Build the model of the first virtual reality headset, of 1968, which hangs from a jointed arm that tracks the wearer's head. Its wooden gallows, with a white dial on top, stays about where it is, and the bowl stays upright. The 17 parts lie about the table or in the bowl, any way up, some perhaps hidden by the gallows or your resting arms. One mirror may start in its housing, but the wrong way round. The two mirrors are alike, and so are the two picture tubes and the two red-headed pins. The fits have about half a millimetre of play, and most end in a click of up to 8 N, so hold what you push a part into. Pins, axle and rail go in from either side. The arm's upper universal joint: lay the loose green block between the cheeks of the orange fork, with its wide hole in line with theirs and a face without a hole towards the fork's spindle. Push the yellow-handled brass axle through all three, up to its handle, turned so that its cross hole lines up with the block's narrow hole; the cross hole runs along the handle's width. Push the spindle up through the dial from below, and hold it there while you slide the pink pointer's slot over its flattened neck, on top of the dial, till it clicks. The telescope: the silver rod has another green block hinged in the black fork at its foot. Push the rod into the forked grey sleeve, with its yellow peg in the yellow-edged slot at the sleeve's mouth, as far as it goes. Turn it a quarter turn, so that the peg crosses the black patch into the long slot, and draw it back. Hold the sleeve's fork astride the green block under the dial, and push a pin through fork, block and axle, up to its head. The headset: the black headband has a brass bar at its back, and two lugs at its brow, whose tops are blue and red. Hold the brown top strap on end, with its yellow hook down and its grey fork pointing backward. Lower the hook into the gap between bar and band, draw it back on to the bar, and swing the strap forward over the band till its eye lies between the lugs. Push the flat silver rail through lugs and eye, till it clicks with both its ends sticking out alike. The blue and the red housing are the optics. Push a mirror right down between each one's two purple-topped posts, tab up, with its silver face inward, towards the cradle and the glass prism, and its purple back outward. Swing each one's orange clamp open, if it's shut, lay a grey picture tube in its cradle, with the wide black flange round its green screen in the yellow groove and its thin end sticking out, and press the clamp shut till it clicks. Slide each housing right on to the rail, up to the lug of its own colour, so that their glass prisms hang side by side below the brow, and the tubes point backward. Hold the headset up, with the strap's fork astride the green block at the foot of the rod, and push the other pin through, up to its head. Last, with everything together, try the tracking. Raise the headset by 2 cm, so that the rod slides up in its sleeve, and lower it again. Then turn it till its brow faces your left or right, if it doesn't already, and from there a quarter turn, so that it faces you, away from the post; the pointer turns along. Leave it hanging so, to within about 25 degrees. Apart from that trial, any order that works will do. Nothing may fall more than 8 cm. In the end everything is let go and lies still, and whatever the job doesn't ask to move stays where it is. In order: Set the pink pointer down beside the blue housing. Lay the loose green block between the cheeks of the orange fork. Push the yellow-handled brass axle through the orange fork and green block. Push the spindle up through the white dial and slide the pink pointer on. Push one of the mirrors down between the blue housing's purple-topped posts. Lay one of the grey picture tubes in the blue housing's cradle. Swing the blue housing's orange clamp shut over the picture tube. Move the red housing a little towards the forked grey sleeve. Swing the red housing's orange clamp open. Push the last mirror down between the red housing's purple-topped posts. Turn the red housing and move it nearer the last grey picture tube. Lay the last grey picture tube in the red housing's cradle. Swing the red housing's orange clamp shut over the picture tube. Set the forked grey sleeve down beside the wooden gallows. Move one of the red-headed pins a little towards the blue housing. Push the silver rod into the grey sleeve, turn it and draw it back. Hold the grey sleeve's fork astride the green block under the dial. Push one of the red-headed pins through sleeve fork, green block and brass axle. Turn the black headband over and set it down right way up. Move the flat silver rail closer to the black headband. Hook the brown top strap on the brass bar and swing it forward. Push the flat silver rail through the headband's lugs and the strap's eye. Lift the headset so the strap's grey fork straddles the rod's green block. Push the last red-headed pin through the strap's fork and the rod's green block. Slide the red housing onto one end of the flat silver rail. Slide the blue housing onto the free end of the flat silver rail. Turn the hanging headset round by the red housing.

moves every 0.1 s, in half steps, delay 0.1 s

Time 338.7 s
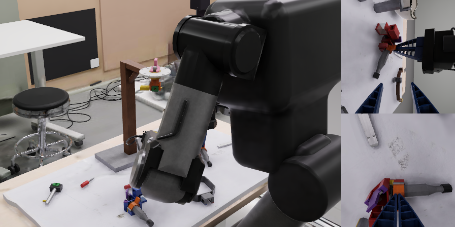C523 R526686606500600501526501404002e590604595 L516669574535536586523407529039e497623452

R500508498
R500508498
R500510498
R500500500
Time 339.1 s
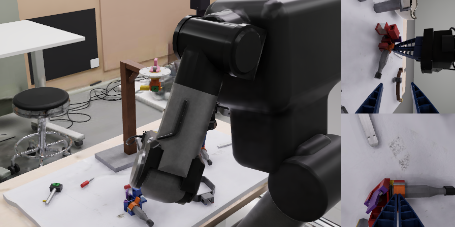C523 R526687606500600501527501404002e590604595 L516669574535536586523407529039e497623452

hold
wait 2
R500464500
R500426500
R496442503
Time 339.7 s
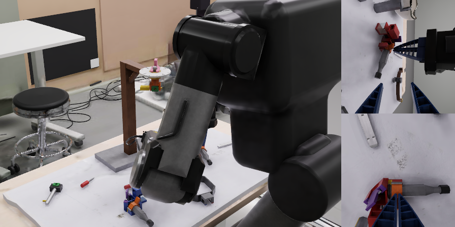C523 R527680606501600500527500404002e590603596 L516669574535536586523407529039e497623452

R496480503
hold
hold
R502460500
R502420500
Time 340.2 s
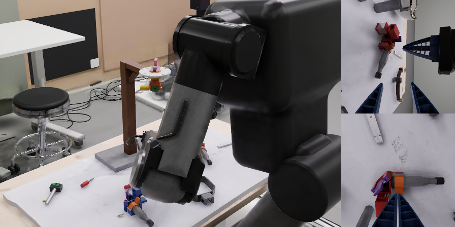C523 R526676606500600501527501404002e591601598 L516669574535536586523407529039e497623452

R493438505502500502538
R494478503502500502538
R500498500500500500525e501492506
R502500500500500500506e501492506
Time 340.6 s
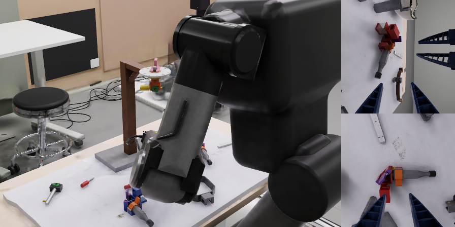C523 R526667606500600501527501404037e591598600 L516669574535536586523407529039e497623452

hold
hold
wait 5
R483504504499506508500e501506496
R444510513497522526500e502524484
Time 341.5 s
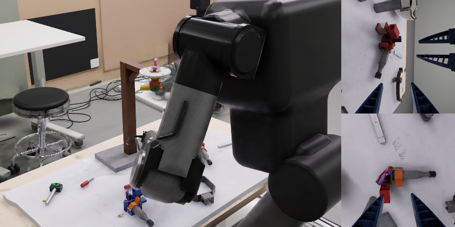C523 R526667606499600501526501403040e592598600 L516669574535536586523407529039e497623452

R410512529495542542500e506542469
R406512544494552550500e509550459
R427512553494552544500e511546459
R462510542494536528500e510532469
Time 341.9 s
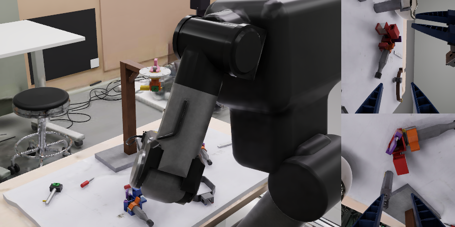C523 R508669614470595503497502400040e593604595 L516669574535536586523407529039e497623452

R488506519496516512500e504514484
R499502504
hold
hold
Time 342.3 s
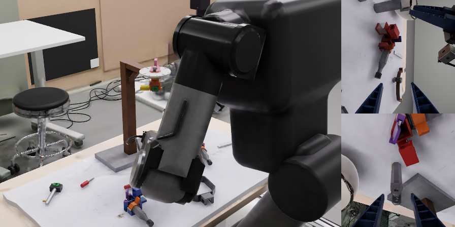C523 R505670617463593505485500401040e594608591 L516669574535536586523407529039e497623452

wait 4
R496508501
R492516503
R490518503
R488514502500502498500
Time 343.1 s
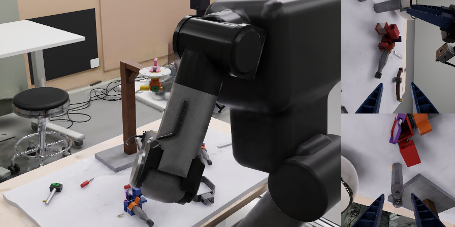C523 R504673618463593505484499401040e593608591 L516669574535536586523407529039e497623452

R490512503
R490512501
R492512501
R494510499
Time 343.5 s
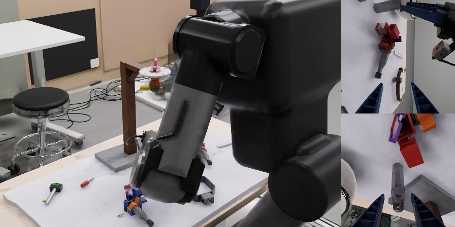C523 R503675618463593506483500401040e591609590 L516669574535536586523407529039e497623452

R494508499
R494508499
R494508501
R494508501
